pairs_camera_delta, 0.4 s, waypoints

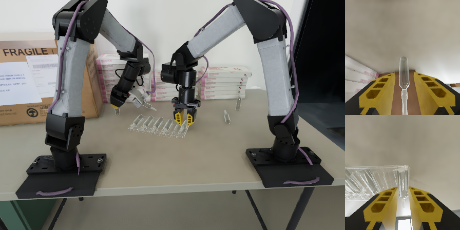R 45 30 744, -4 95 32, 96 13 -25, 19. L -231 -46 849, -46 75 48, -12 48 -87, 37. Camera 411, 0 -88 -47

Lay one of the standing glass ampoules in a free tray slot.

R: position x=-1 y=+0 z=+4 rotation rx=+0.5 ry=+0.0 rz=-0.1 grip=+13 | L: position x=-1 y=+5 z=+3 rotation rx=-0.7 ry=-0.3 rz=+0.6 grip=-24
